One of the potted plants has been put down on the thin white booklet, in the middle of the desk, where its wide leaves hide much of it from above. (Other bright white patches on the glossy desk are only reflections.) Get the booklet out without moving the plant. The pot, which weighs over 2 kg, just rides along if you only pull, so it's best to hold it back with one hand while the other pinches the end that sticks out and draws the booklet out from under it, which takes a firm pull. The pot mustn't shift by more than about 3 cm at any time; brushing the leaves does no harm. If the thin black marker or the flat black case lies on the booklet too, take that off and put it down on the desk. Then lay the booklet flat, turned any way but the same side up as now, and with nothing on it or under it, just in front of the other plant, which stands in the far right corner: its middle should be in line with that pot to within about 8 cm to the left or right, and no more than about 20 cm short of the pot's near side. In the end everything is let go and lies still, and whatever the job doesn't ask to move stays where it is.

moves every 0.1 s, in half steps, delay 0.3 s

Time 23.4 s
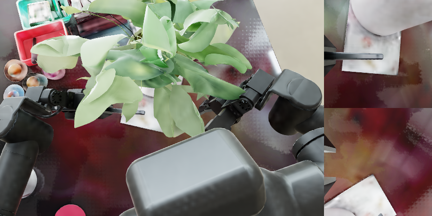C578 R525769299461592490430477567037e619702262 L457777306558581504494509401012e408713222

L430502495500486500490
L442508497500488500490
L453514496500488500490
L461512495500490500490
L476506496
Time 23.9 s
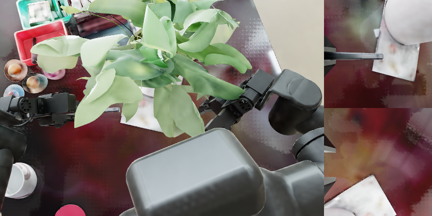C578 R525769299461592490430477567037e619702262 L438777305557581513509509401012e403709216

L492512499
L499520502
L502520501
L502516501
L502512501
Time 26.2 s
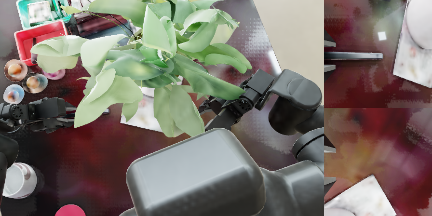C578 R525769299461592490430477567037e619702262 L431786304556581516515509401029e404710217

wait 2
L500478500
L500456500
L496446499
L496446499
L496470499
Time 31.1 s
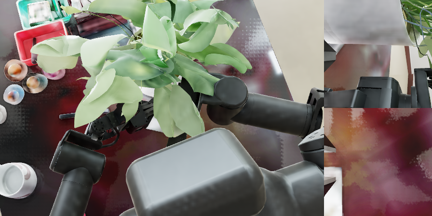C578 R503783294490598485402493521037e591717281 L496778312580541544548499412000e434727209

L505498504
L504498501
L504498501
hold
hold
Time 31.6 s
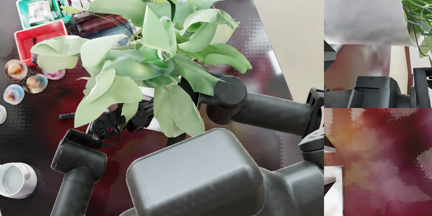C578 R503783294490598485402493521037e591718282 L497779312580541544548499412000e435727210

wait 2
R497504501 L503502503
R495508502 L504502506
R497506503 L504502506500502500500
R496506505 L504504508
R494508506 L504506508
R494508504 L505504504500502500500
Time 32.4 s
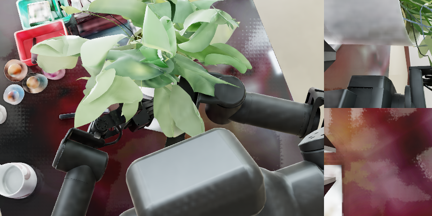C578 R503784295489598485402493521037e590718282 L498779313580540544548500412000e435727211

R497508501
R500510500
R502508501 Le490496505
R502508501 Le487496506
R502512501 L496502499
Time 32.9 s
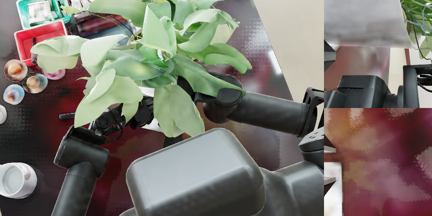C578 R501786295489598485402493521037e589718282 L499779315581540543547500412000e436728213

R502510501
R502508501
R500512500
R500500500
hold
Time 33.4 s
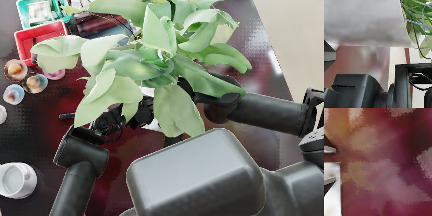C578 R502788295489598485402493521037e588718282 L499779315581540543547500412000e435727213

hold
R503500499
R503498499500500500464
R503498499500500500464
R504502499500500500477
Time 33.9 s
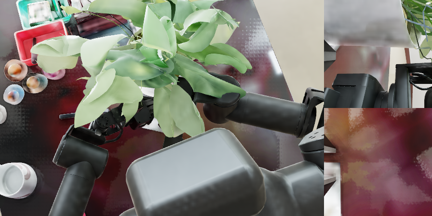C578 R501788295489598485402493521036e588718282 L499779315581540543547500412000e434727213

R504504499499500497491
R504504499499500497491
R504504499501500498491
R504504499
R504504499
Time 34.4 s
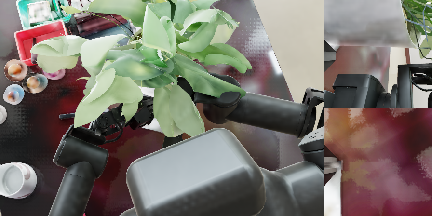C578 R501787295489598485402492521010e588718282 L499779315581540543547500412000e434727213

R504504499
R504504499
R505502498 L499500508
R506502496 L497500514
R508502490 L500498511
R510502484 L502498505
R510502476
R513504469
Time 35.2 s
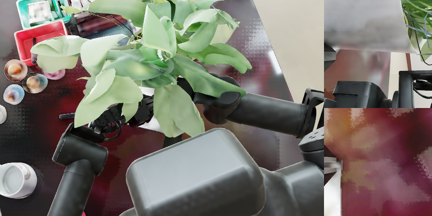C578 R501787295489598486403492521010e589719282 L498780316581541543547500412000e434727214

R514504460
R514504454494498498492
R511504449492496497491
R512504443492496499491 L497498503
R514504437492496499491 L496498505
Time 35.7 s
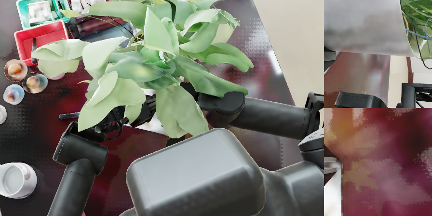C578 R502787293488599488403491522010e591718280 L499780316581541542546500411000e434727215

R515506433492494497491 L494498506
R515506433492494497491 L493496508e488496504
R514506429490494499491 L492496510e487496506
R500500500500500500491 L500500500500500500500
R500500500500500500491
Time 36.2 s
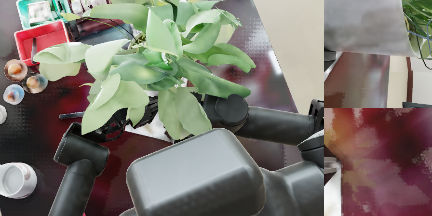C578 R504787289488599489403491523010e593718277 L499780315582540542546499411000e434727215

R499496508
R500496506
R500498506
R500498506
R501496504 L497498503
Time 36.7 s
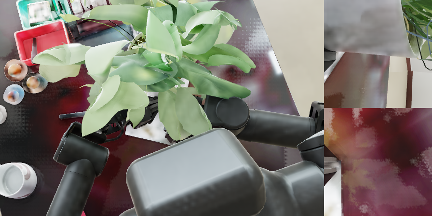C578 R504787287488599489403491522010e594718276 L500780315582540541546499411000e433727215

R501494503 L496498505
R503494497 L495498507
R505496493 L495498509
R506498487 L494496513
R507500479 L493496514
R509502474 L494496513
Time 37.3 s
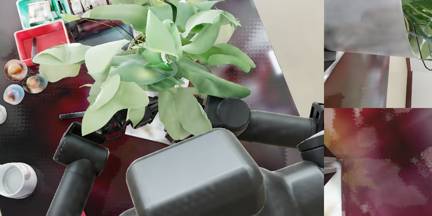C578 R504786287487599491403490523010e594718275 L500780315582540541546498411000e433727215

R511504468 L494498511
R512506460494498498491 L492498510
R515506452492496497491 L492498510
R517508445491496495491 L492498510
R516508442491496495491 L492500510
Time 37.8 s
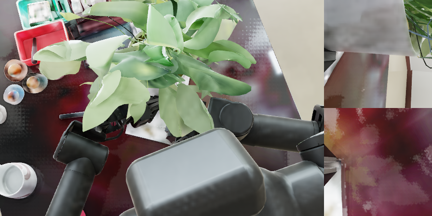C578 R505785286486599494404488524010e596718274 L500780315582540541545498411000e433727216

R519510434491494495491 L493500508
R521512427489494494491 L493500508
R522514419485494495491 L492500510
R500500500500500500491 L500500500500500500500
R500500500
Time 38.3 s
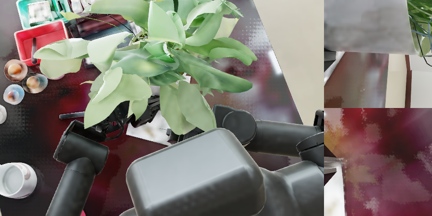C578 R505784284485599497404486525010e597718272 L500779316582540541545498411000e433727216

R498500512
R499500508
R500500506
R500500506
R500500506
